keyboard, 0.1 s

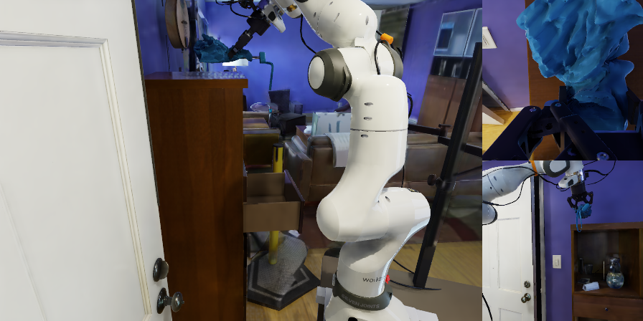R -34 17 1120, -68 72 11, 5 -10 99, 55. Camera 102, 0 37 93, 100 0 0

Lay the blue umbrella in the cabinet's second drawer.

> x40
